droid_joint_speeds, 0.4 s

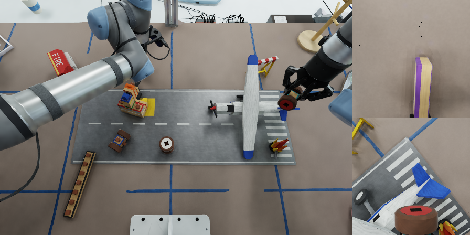R joints 58 -73 107 -101 135 78, 484 -396 174, -17 9 -98, -64 -77 4, 32. L joints -47 -164 -25 -99 -121 5, 684 146 27, -16 20 -97, -77 -63 0, 16. Camera 226 -18 691, 35 -1 -94, -1 -100 1

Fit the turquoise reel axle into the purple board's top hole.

[-0.12, -0.06, 0.31, 0.47, -0.19, -0.05, 1.00, -0.06, 0.29, -0.98, 0.65, -0.06, 0.15, 1.00]
